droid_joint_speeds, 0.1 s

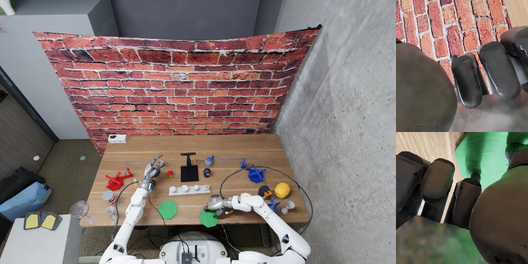R joints -40 -63 -40 -102 -43 44 16, 374 -123 22, 1 2 -100, -59 -80 -3, 44, tips -68 -138 230, -66 -194 230, -30 -139 134, -6 -137 139, 10 -146 127. L joints 47 31 22 -77 -39 -17 -2, 649 186 199, 33 -92 19, 88 23 -42, 95, tips -73 119 217, -77 232 215, -28 153 120, -7 157 116, 12 162 110. Camera -71 -41 1339, 65 0 -76, -2 -100 -1

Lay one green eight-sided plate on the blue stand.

[0.03, 0.03, -0.01, 0.07, -0.04, 0.08, -0.04, 0.54, 0.000, 0.000, 0.000, 0.000, 0.000, 0.000, 0.000, 0.000, 0.000, 0.000, 0.000, 0.000, 0.000, 0.000, 0.000, 0.00, 0.00, 0.00, 0.00, 0.00, 0.00, 0.00, 0.00, 0.000, 0.000, 0.000, 0.000, 0.000, 0.000, 0.000, 0.000, 0.000, 0.000, 0.000, 0.000, 0.000, 0.000, 0.000]
